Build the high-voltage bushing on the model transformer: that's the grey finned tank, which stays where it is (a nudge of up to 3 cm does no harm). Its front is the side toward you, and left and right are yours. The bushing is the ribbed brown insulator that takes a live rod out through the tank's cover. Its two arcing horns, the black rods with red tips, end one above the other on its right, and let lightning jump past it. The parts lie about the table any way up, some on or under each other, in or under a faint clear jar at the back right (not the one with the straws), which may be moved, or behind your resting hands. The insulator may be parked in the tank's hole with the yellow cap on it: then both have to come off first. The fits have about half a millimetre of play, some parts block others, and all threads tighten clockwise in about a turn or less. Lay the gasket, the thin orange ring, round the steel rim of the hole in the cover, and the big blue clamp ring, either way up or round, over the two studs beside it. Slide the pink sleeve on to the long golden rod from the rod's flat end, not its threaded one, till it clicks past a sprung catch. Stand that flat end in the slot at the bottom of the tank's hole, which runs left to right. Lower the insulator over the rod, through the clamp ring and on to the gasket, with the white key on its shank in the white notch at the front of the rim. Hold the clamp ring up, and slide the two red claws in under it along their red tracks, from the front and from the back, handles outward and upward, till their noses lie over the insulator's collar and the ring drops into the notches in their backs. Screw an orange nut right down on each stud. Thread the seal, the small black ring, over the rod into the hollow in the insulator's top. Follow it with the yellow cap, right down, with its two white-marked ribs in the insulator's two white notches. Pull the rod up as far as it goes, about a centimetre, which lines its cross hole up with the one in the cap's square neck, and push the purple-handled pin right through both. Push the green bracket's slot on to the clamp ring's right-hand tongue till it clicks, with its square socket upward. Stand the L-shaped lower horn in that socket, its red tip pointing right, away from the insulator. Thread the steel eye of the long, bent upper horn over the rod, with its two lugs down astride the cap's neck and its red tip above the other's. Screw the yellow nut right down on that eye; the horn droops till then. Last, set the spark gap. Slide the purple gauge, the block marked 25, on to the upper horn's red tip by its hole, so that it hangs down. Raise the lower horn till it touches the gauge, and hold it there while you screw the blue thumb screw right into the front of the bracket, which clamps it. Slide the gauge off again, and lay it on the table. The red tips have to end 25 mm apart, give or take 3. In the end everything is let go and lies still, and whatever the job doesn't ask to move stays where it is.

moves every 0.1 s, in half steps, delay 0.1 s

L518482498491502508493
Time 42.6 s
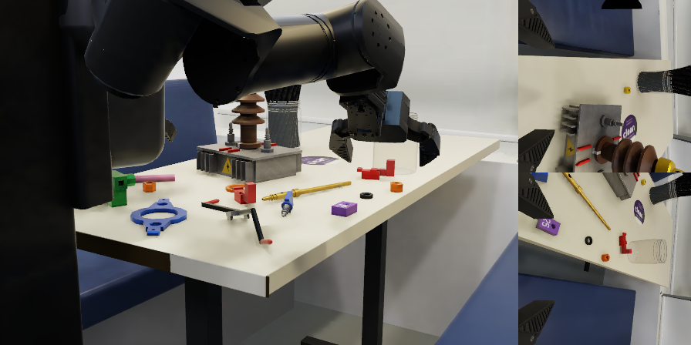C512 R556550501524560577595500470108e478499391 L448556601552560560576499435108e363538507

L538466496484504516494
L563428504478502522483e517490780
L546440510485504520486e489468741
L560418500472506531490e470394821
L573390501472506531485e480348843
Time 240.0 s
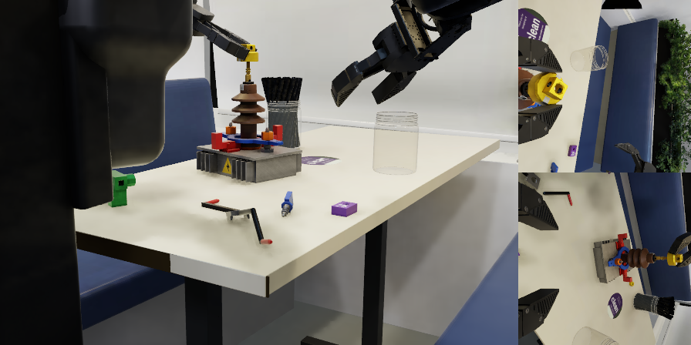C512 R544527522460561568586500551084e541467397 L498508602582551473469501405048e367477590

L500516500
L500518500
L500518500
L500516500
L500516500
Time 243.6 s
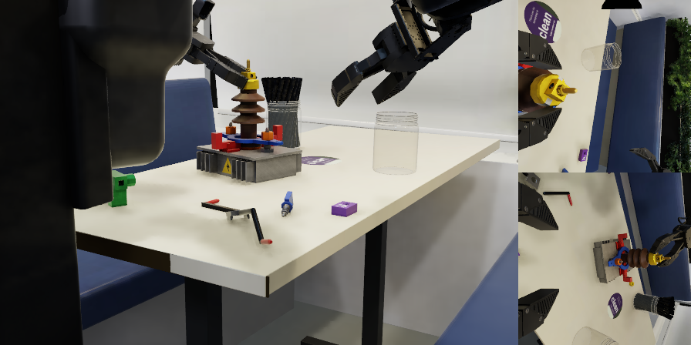C512 R544527522460561568586500551084e541467397 L498524602582551473469500405057e367482589

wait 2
L489492502
L477484506
L453478510500502500500
L438474508503506501500
L421504483504520502500
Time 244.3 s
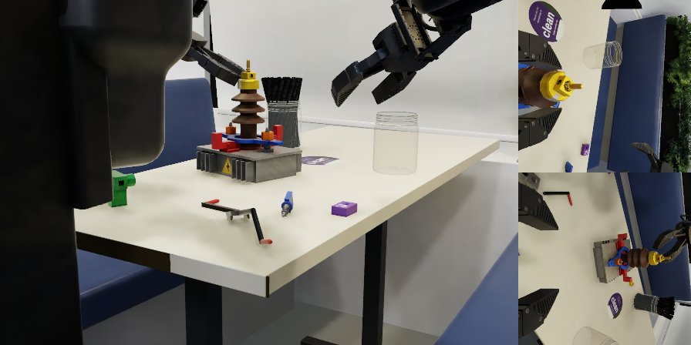C512 R544527522460561568586500551084e541467397 L492522603581551472467500406057e363481588

L413532457507534503500
L409556443506538506500
L408558442504536507500
L408558442504536507500
L408558442506538506500
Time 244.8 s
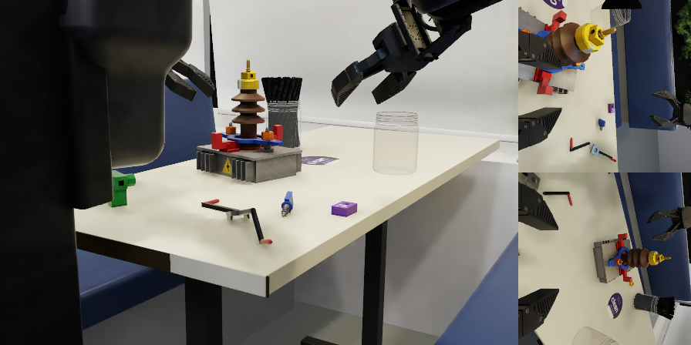C512 R544527522460561568586500551084e541467397 L470531591567556452440504420057e355481582

L408556442506538506500
L407556444506538508500
L407556444506538508500
L409556443506538506500e484516484
L406556443506536506500e483516482
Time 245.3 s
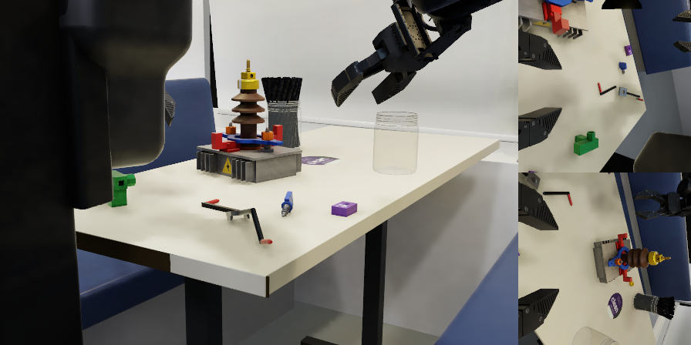C512 R544527522460561568586500551084e541467397 L446545576543563436415504447057e351483579

L409554443504536507500
L408554442504538507500
L409554440504538507500
L412550444504536507500
L418546447503534505500
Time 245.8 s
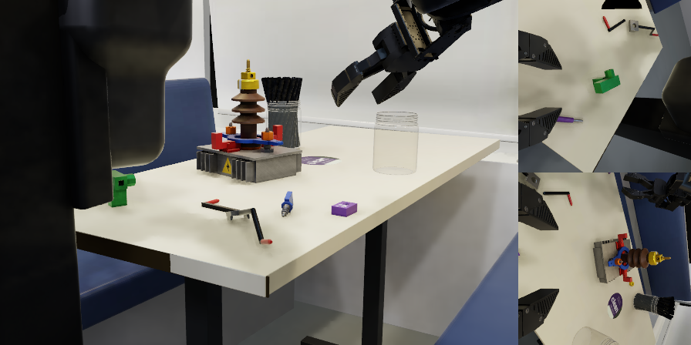C512 R544527522460561568586500551084e541467397 L425558563519569430403502476057e348486576

L440532461502524503500
L461520474502516503500
L482508491501506502500
L492502496
hold
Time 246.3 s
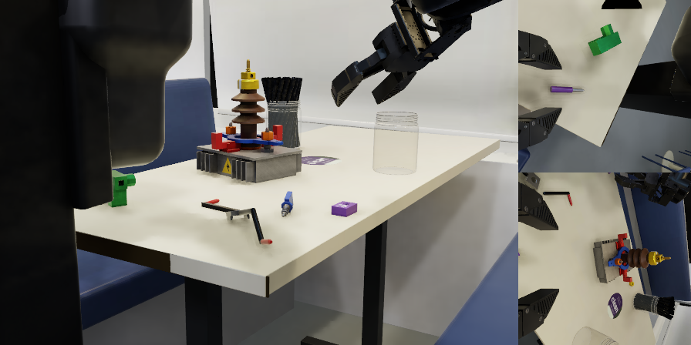C512 R544527522460561568586500551084e541467397 L413566554503571429400500495057e347487575

hold
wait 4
R486494522 L501504497500502500491
R472488545501496502500 L500508493500504500491
R450478580504490502493 L500518483500506500475
R441472602504490502493 L500526476500508500479
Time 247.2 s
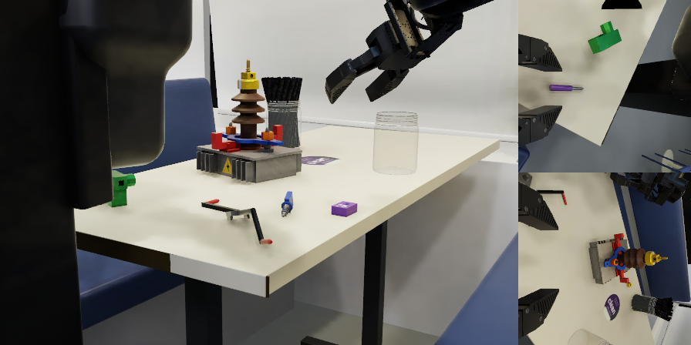C512 R541526529458561568586501552083e546467402 L412567553503571429400500496048e347487575

R432468611507488503489 L500526471500508500482
R432468611507488503492 L503524472499506498491
R437472610504490502489 L502514482500502500495
R435470611506490501492 L500506493
R435468611507490503490 L502500499500500500472
